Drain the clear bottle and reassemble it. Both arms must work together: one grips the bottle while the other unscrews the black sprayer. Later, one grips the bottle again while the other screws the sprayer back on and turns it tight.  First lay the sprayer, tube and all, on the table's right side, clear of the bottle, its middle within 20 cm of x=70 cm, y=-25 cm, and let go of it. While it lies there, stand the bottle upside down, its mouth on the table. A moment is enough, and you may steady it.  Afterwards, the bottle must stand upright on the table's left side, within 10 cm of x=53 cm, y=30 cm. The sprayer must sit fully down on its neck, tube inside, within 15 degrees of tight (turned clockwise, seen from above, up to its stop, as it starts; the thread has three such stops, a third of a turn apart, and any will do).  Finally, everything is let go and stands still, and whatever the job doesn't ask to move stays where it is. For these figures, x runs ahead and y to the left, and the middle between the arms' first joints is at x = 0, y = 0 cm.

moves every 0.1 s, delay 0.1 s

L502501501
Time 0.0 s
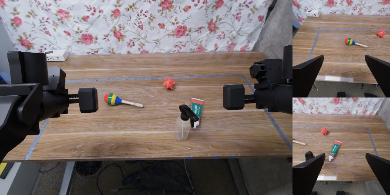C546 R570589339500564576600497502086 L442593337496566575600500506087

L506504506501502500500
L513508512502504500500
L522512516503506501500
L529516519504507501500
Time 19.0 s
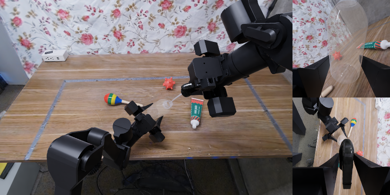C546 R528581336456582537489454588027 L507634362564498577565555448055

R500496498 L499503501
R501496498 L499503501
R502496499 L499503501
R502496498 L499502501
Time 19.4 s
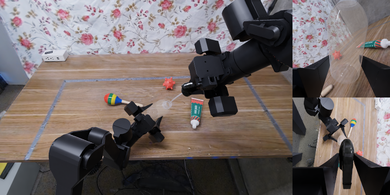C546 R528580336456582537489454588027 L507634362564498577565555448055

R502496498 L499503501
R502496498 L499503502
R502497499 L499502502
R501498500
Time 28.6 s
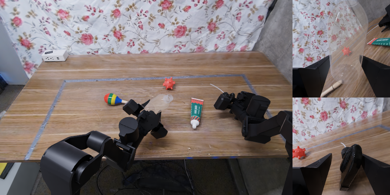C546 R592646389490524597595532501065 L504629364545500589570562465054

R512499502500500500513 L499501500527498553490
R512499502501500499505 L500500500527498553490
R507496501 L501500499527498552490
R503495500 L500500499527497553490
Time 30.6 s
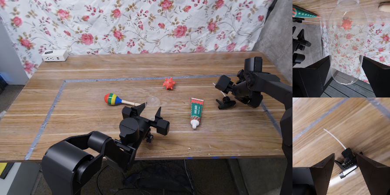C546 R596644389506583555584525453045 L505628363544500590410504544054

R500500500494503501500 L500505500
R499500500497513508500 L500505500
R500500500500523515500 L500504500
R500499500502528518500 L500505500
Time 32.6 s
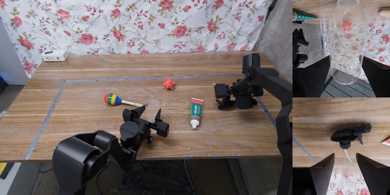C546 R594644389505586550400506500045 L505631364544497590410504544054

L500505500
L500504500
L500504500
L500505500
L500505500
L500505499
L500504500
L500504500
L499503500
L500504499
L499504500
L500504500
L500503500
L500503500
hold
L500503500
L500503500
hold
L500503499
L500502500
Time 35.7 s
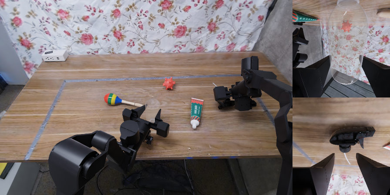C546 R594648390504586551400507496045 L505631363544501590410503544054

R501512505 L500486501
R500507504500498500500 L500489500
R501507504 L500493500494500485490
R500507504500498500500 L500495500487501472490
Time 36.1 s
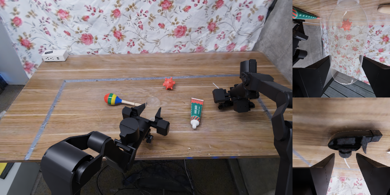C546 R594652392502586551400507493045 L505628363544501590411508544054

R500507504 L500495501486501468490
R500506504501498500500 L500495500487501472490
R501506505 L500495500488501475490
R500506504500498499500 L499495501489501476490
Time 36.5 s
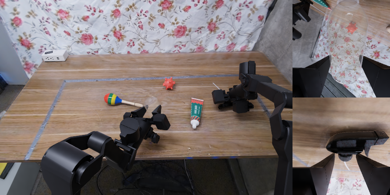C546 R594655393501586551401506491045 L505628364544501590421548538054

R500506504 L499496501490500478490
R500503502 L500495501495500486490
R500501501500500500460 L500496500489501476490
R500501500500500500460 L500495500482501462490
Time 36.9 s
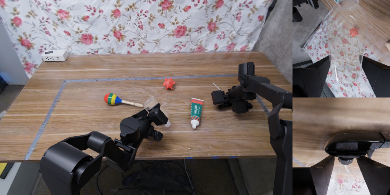C546 R594656394501586551401507490038 L504628364544501590437572530054

R500500501500500500469 L500496500477501452490
R500501500500500500472 L500495500477501452490
R500500500500500500473 L500496501477502453490
R500500500500499500473 L500495500478502452490
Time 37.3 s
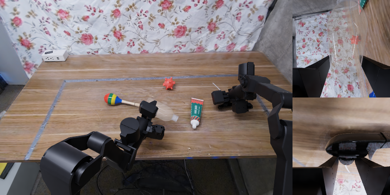C546 R594656394501586551401507490028 L504629364544502590492600502054

R500498501 L500496501483501472490
R501496501 L500496501489501492490
R500496500 L500496501493501503490
R500495500 L500496501493501502490
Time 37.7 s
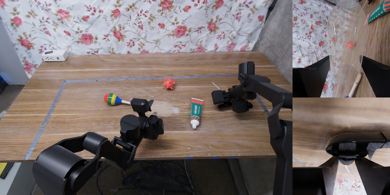C546 R594656394500586550401507489028 L504630364544508589523595479054

R500495500 L500494501495501500490
R500495500 L500495501495501501490
R500495500 L500495500494501502490
R500494500 L499495501492501502490
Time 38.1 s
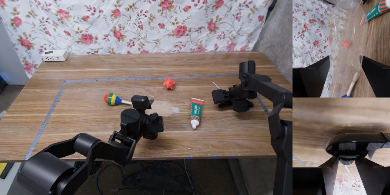C546 R594655394500586550401507489028 L504630364545518587521593470054

R500495500 L500495501492502502490
R500496500 L500495501495501501490
R500497500 L500495501491502502490
L500496501485503504490
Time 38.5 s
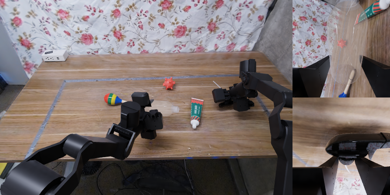C546 R594653394500586550401507489028 L504630364546530584517590459054

L500494501482503505490
L501497500482503505490
L500496501482503504490
L500496500482503504490
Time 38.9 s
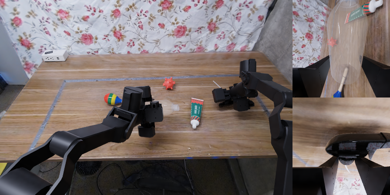C546 R594653394500586550401507489028 L504631363546553571509577436054

L499497501482503505490
L500497500482503505490
L499497500482503505490
L499496500482503505490
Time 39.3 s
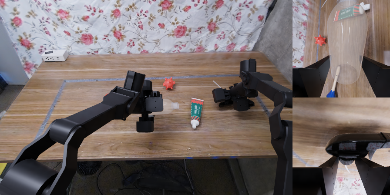C546 R594653394500586550401507489028 L503632363544573551502557418054

L500496500482503505490
L500497500482503505490
L500497500490502503490
L500496501
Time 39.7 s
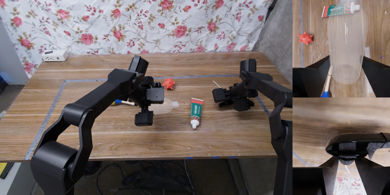C546 R594653394500586550401507489028 L503633362540587529495534406054

L500497502
L500496502
L500497501
L500497502
L500498501
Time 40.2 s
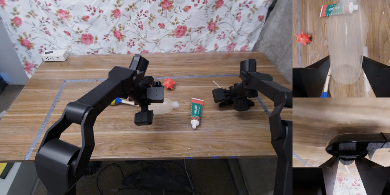C546 R594653394500586550401507489028 L503632362540587528495533406054

L500498500
L501498500
hold
hold
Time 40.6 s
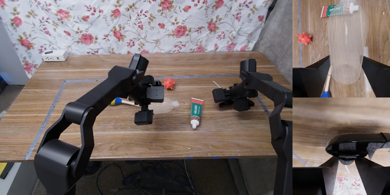C546 R594653394500586550401507489028 L503632362540587528495533406054

hold
R498498500
R497494499502497498490
R494486499504493496490
R490480498505489493490
R486475496506486491490
R483471493508483489490
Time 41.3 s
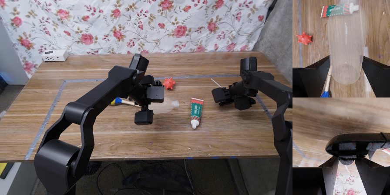C546 R591647393500584555403514479028 L503632362540587528495533406054

R480467490509481487490
R479464487510479485490
R477462484512478483490
R476462481513477482490
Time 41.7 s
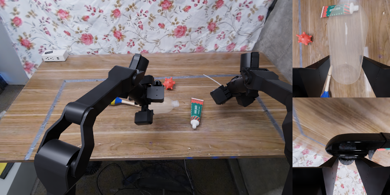C546 R584634389498576565417535457028 L503632362540587529495533406054

R475462478513477481490
R475463475514477479490
R475466471515477478490
R476468469515478477490
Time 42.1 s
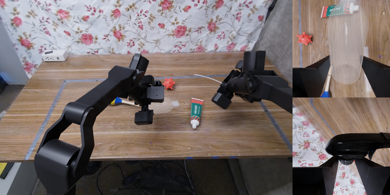C546 R573617379493562578452566443028 L503632362540587529495533406054

R477471468515479477490
R479474467516481477490
R481478467516483478490
R483482467515485479490
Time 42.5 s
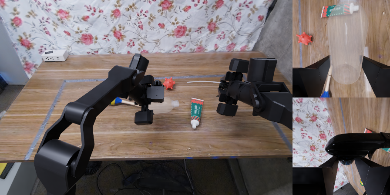C546 R564606366487548587491587451028 L503632362540587529495533406054

R485485469514486480490
R487488471513488481490
R488490474512490484490
R490492478510492486490
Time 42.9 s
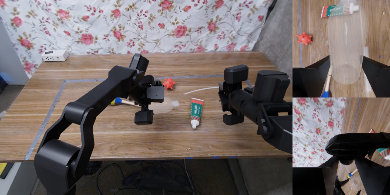C546 R560601356482537591519592466028 L503632362540587529495533406054

R492494482509493489490
R495497487507495492490
R498498492504498495490
R499499497
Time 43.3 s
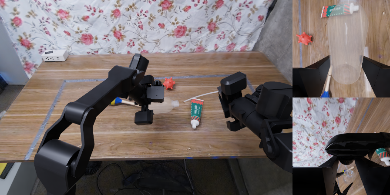C546 R557599350479530593534591479028 L503632362540587529495533406054

hold
hold
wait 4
R496503503
R484513509
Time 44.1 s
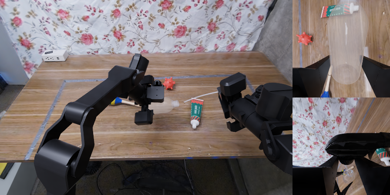C546 R556599349479529593536591479028 L503632362540587529495533406054

R469525514
R458533515500500501490
R455535510501500501490
R459531504
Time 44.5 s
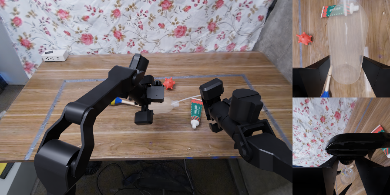C546 R544609354479529593536591480028 L503632362540587529495533406054

R473520500501500501490
R489508499
R499502500
hold
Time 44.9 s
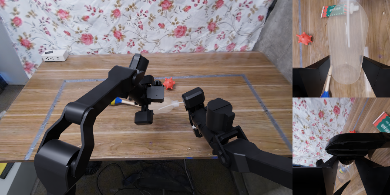C546 R535616355479528594535592481028 L503632362540587529495533406054

hold
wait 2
R496502500496501501504 L500500500500500500504
R493503502492502502500
R490504502491503502500
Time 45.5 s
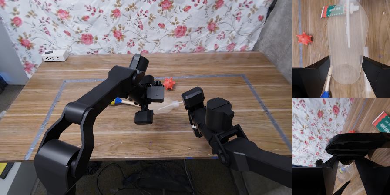C546 R534616355479530593535591478028 L503632362540587529495533406054

R491504502491503502500
R491505502491503502500
R492505502491503502500
R495503501494502502500
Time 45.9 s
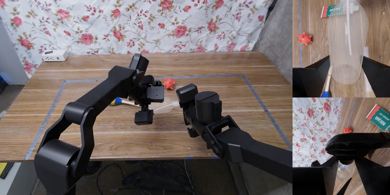C546 R530618355482542589531588465028 L503632362540587529495533406054

R495502501
R494503501
R495502501
R496501501
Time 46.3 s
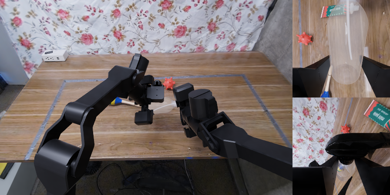C546 R528619356482545588529587461028 L503632362540587529495533406054

R496502501
R494503501
R495503501
R497502500
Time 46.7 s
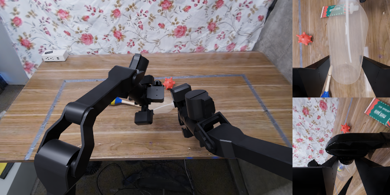C546 R526620356482545588529588461028 L503632362540587529494534406054

R497501501
R496502501
R495502501
R497502500
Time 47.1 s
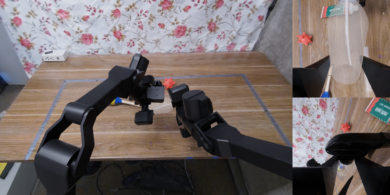C546 R525621357483545588529587461028 L503632362540587529494534406054

R497502500
R496502500
R495502500
R496502500
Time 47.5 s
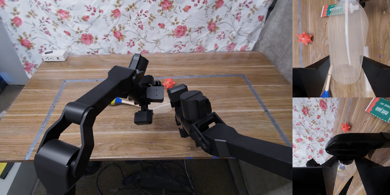C546 R524621357484544588529588462028 L502632362540587529495534406054

R496502500
R496502500493502501500 L501499500506497498500
R497502500485505503500 L501499501513494497500
R498500500482507504500 L502500500517492496500
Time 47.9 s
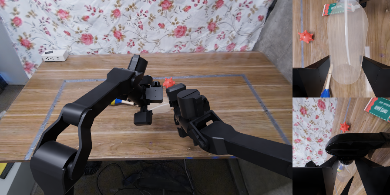C546 R523622357487552584526584452028 L502632363540584537499541409055

R498501499482507504500 L500498501518492496500
R499501498482506504500 L499499500517492496500
R500501498482506504500 L500499500517492496500
R500502499482506504500 L500499501517492496500
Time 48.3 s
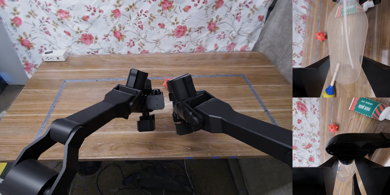C546 R524622357491570570516571431028 L502631363538570561511562422055

R500501499482507504500 L499499501517492496500
R499502498482507504500 L498499501517492495500
R498502498482507503500 L498499500517492495500
R499502498482507503500 L499499500517492496500
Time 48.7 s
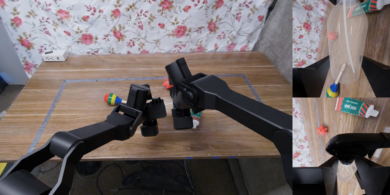C546 R524622357493583555506555417028 L502631364535553577520576438055

R499501499482507504500 L499498500517492496500
R499501499489504503500 L499498500510495498500
R499501499496501501500 L499499500503498499500
R499502499 L499499501
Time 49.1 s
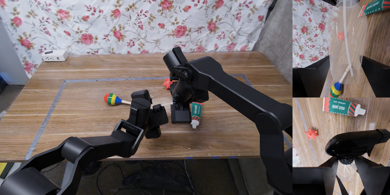C546 R524622356494592539498539408029 L502630364530537588527585455055

R499502499
R499502499
hold
R499502499
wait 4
R500500500500500500514
R500500500500500500510
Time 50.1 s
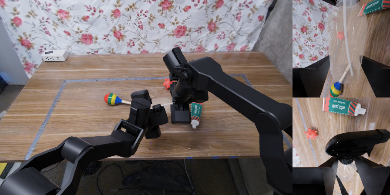C546 R523622356494592539498539408032 L502630364530537588527585455055

R500500500500500500506
R501499501500500500495
hold
hold
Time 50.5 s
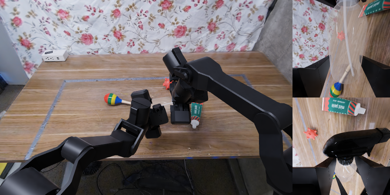C546 R523622356494592539498539408037 L502630364530537588528585455055

hold
R501495498
R503491496
R504488495
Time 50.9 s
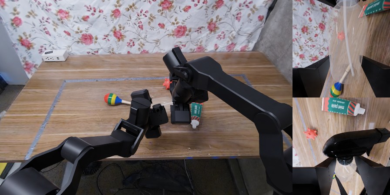C546 R523621355493592538498538407037 L502629364530536588528585455055

R504487495
R505487496
R505487496
R505487496
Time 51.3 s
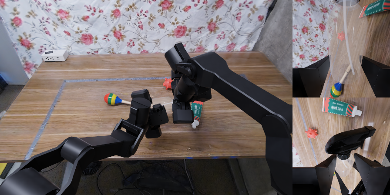C546 R524617353493592538498537407037 L502629364531536588528585455055

R505487495
R507488496505500502540
R508488496509500504540
R509488496511501505535
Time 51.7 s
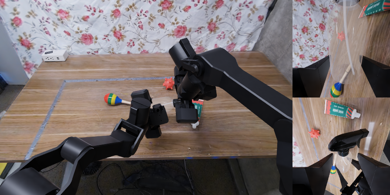C546 R526612351491591541497541409062 L502629364531536588528585455055

R509488496511501504513
R509489495511500504500
R509489495511500504500
R506493498507500503500
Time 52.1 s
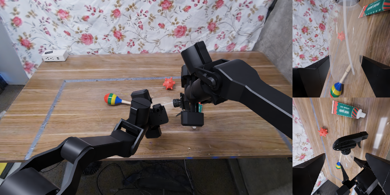C546 R529608349486583554494554416084 L502629364531537588528585455055

R502497500
hold
R502498500
R502498500
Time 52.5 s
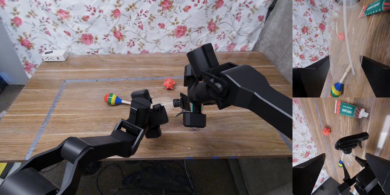C546 R530607349484580557493557418084 L502629364530536588528585455055

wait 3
L497501502500499499500
L487503508500495494500
L474507513499491489500
L461511517499487483500
L449513520499484478500
L439514519500482474500
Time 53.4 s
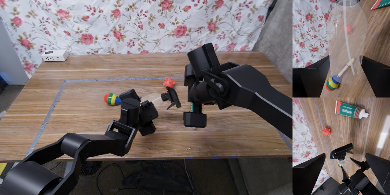C546 R530607349484580557493557418084 L487633370521531593553576462055

L432515516501481472500
L426515511503480471500
L424514506504481470500
L425512499506482470500
